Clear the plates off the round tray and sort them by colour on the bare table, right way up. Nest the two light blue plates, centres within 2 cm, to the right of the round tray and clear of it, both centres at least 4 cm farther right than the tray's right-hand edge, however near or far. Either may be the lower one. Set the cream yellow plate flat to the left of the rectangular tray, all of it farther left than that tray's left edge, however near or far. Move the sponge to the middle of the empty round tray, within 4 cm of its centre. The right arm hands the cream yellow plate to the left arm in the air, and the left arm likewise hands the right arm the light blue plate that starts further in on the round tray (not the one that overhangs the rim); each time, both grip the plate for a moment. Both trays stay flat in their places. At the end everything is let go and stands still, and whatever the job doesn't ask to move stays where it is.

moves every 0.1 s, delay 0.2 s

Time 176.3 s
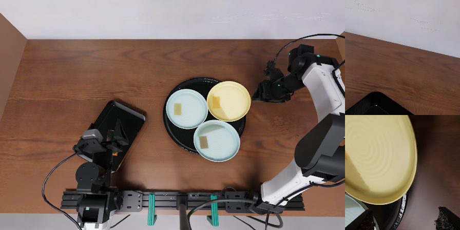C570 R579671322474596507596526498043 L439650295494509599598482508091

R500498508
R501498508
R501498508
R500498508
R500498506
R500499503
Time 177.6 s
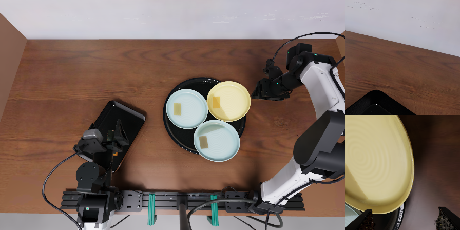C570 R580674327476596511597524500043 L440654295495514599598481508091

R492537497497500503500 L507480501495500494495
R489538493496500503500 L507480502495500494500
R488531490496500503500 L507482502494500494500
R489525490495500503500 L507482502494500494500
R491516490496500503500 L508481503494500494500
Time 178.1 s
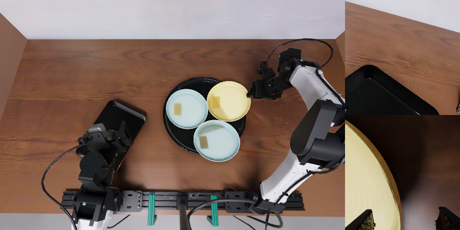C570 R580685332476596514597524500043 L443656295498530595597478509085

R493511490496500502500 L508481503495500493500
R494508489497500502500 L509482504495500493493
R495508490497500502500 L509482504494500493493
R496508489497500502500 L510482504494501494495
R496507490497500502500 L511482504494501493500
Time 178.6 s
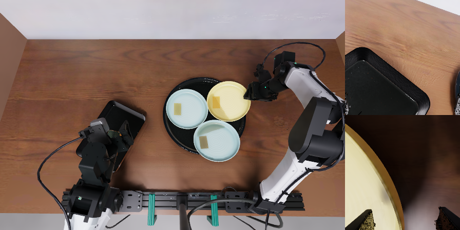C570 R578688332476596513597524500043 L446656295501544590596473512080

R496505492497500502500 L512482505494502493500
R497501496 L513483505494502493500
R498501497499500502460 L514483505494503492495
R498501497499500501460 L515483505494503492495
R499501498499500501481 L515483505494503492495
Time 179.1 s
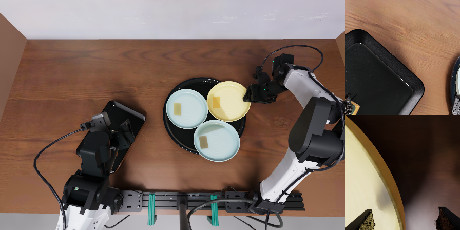C570 R578690330475596510597525499019 L449657295504559581594470517075

R501501498499500499495 L515483506494503492500
R501501498499500499495 L516483506494503492500
R502501499500500499495 L516484506494503492500
R509488504501499499495 L515484506495503492495
R516476508502499498495 L515484506495503492495
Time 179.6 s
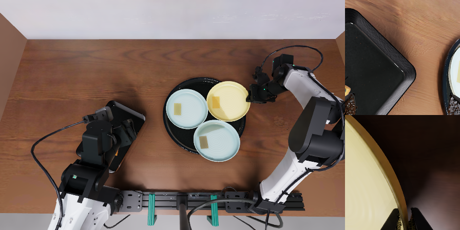C570 R577690330474596511596527499005 L452657295509569572592467521071

R518472513504499498495 L513483506497503493500
R509463517507499498496 L512483506497502493500
R498457514508499499496 L512484506497502493500
R493456512508499500496 L511484506497502494500
R482463507508500501496 L512484506496502494500
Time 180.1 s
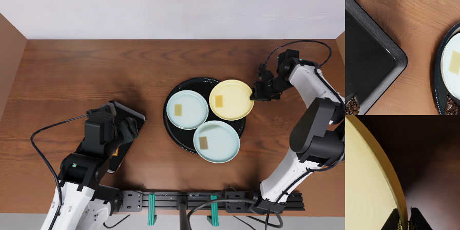C570 R579684329474596507597526498004 L456657295515576563590464523066

R471469502507500502496 L513484507495502493500
R475475500506500502496 L511484508498502494500
R472481495504501504496 L511485507498502493494
R470482494504502505496 L511486506496502493494
R462480493504501506496 L512484507494502493494
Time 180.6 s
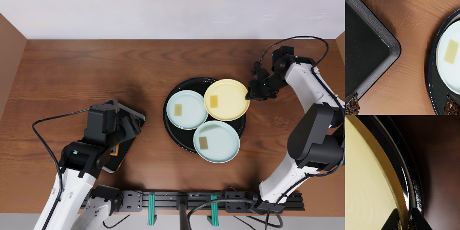C570 R571679326473596505596527500004 L459658294520582553589462526064

R458477495505501506496 L513484508494502492500
R458478495505502507496 L514484508494502492500
R459479494505502507496 L514485508494501492500
R459482493503502507496 L514485509493501492495
R458484492502502507496 L514486508493501491495
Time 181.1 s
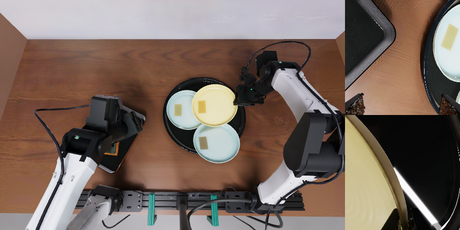C570 R556678320470595502595530500004 L462658294525588540587461530058

R458485492502503508496 L514486509493502491500
R458485492502503508496 L514486508493502491500
R459483492502503508496 L515488509494502491500
R458481493502503508496 L515490509494501492500
R460481493502502508496 L515493508494501492494
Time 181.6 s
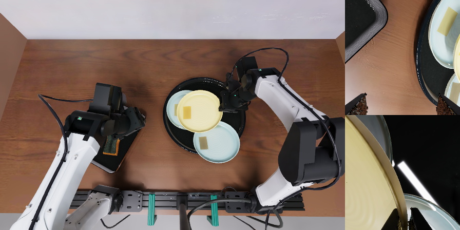C570 R542679314466594498594534498004 L466658295531591527585460534054

R464481495503502508496 L514495509495501493494
R470482497503503507496 L514495508497501494500
R479482500504503506496 L511493508499501495500
R482482501504502506496 L509492508501500495500
R483482501504501506496 L509492508502501496500
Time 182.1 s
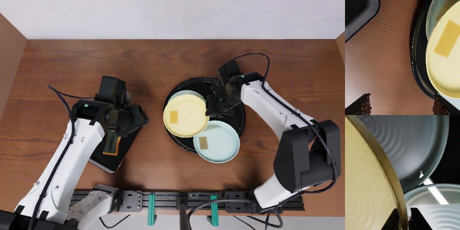C570 R529678309463593496593537496004 L469660295537592517583460539049

R482482501504501506496 L509494508502501496500
R483483501504501506496 L509495508502501497500
R484483502505501506496 L509496508502501497500
R485482502505500506496 L509497507502501497500
R485482502505500506496 L508498506501501497500
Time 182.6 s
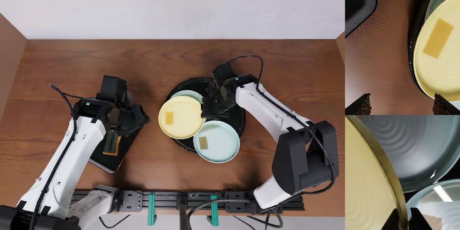C570 R525678308462592495592538495004 L470661296538591516582459539049

R486482503505500506496 L508498505
R489482504505500506496 L507498504
R491483504505500505496 L507497504
R492483505505500505496 L507496504
R493483505505500505496 L507496504
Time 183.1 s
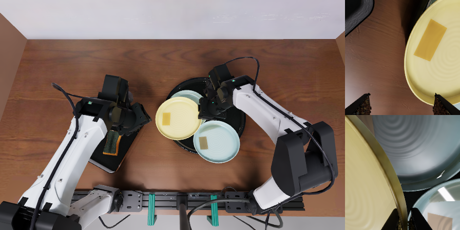C570 R522678307461592494592539494004 L471662296538591516582459539049

R493483505505500505496 L506496504
R493483505505500505496 L505496503
R494485505505500504496 L504496503
R496490503503500503496 L503496503
R497495502 L501497503
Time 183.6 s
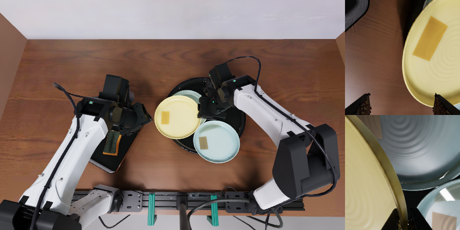C570 R521675308458591498591542495004 L472661296540590516582457538049

R499498501 L500497503
R499499502 L500497503
R500499502 L500497502
L500498502
hold
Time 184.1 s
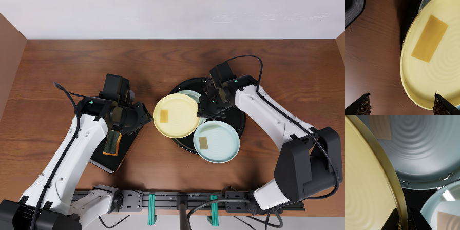C570 R521674308456590498590543495004 L472661297540590516582457538049

hold
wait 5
L503512500500499498500
L507522501500499495500
L505524494497500496500
L506531487493500498500
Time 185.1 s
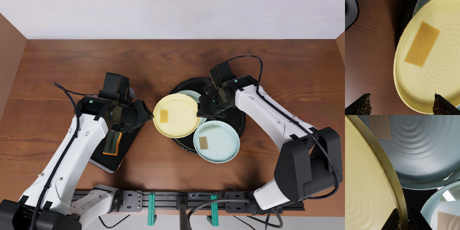C570 R521674308456590498590543495004 L473660300542588521581453536049

L507529490495500498500
L507529489495500499500
L505528488494500499500
L505524489494500500500
L504523489494500500500
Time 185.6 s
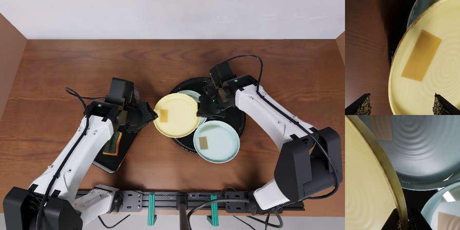C570 R520674308456590499590544496004 L477668302545587522579450536049

L504521488495501501500
L502520488495501501500
L502520489495500501500
L501520489495500501500
L501520488495500501500
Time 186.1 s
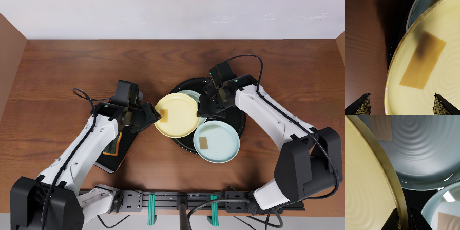C570 R520674308456590499590544496004 L479671302546586521578450536049

L499518488495500501500
L498515488496500501500
L497514488496500502500
L497513488496500502500
L497512488496500502500
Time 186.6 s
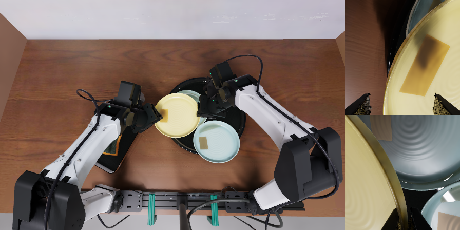C570 R520674308456590499590544496004 L480673302546586520578450537049

L497512488496500502500
L497509491497500501460
L498505495498500501460
L499503498499500501473
L499501499500500500491
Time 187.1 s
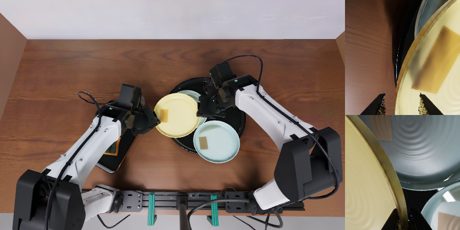C570 R520674308456590499590544496004 L480676300546587518578451538018

hold
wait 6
R500500497499499500534
R501500496498499499534
R503493502501499500520
R506487509504499500500 L501497502
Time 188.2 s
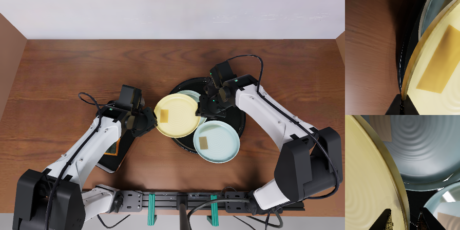C570 R521674308456590499590544496037 L479677299545588517579452539002

R509484507503499500500 L501497502
R511483502 L500497502
R513483499 L486494501502498500498
R514483497 L471490500504496500498
R511488497 L473490500504497500498
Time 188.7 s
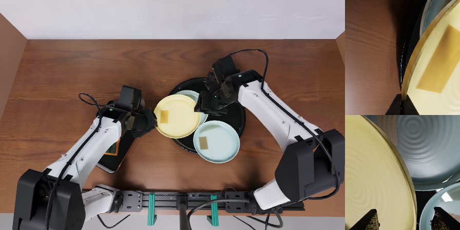C570 R522669310456590501590544497037 L479677299545588516579452539002

R514495491499501499500 L471494499504497500498
R518502483496502497500 L469500496502496500498
R520504480495504497500 L461502494500494501498
R519506478495505497500 L460501495501494501498
R519507478495505497500 L461500496502495501498
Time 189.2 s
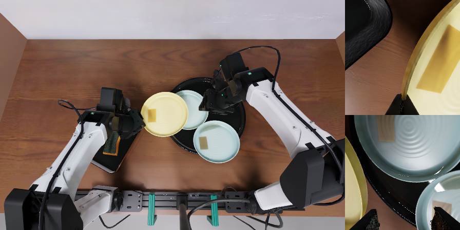C570 R526664309456590502590544495037 L466675298544587522575451545002

R519508478494506497500 L461500495502495501498
R521508479494507497500 L461499499501496501498
R521509479494507496500 L460499503501496501498
R517509482495506496500 L473498506
R517509482495506496500 L472496507503498501499
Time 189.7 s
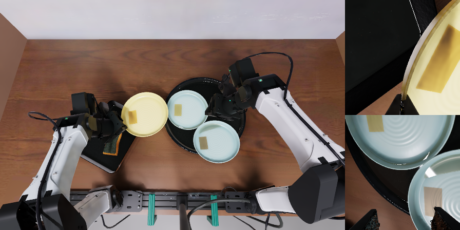C570 R531663304456590503589544490037 L449675296540588526569452554002

R519510480494506496500 L467493507504497501498
R522510479493507496500 L459496504503494501499
R522509478494507496500 L459499502502494501498
R522509478494507496500 L460499501501495501499
R522509478494507496500 L459499502501495501499
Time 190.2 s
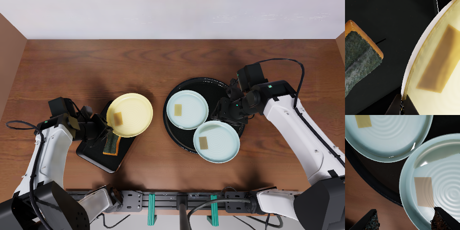C570 R536662300458590505589543483037 L435677294537588529564453561002

R522510478494507496500 L458498504502495502499
R522511478493507496500 L457498503502495502499
R522510477493507496500 L457497503502495502498
R521510478493507496500 L456497502501494502498
R521510478494506496500 L455497502501494502499
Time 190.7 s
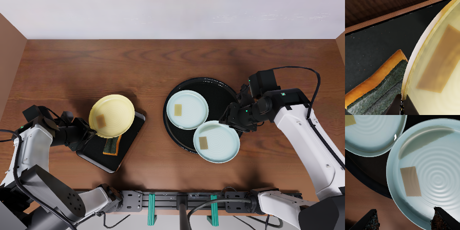C570 R543661295459591507587541474037 L417678292533589532556454569002

R521510478494506496500 L455498502501494502499
R521511477493506496500 L454498501501494502499
R521511477493506496500 L454498501501494502499
R521511477493506496500 L453498501501494502499
R520510477494505496500 L453499500500494503499
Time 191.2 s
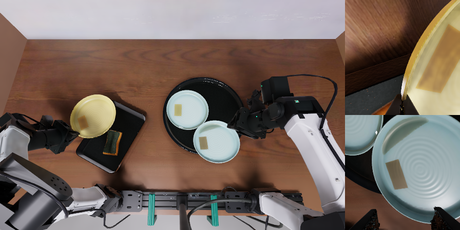C570 R549661290461592508586539466037 L402678291529589536549454574002

R520510477494505496500 L453499500500493502499
R520510477494504496500 L453499499500493502499
R520511477493504496500 L452500498499493502499
R519512477493504496500 L453500498499493502499
R518514477493504496500 L453502498499493503499
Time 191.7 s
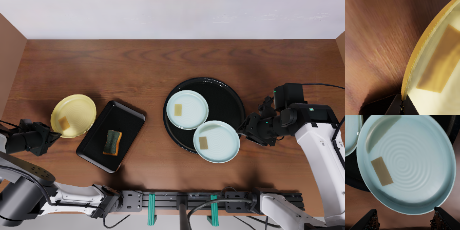C570 R555660285464593509583536457037 L385679291525589539541454579002

R518515476493504497500 L452504497499492503499
R515520477492503497505 L456513496499493502499
R512523478492503498505 L459520496498493501499
R507526480491501498500 L470528497498495501499
R504524484492500499500 L475528499499497502499
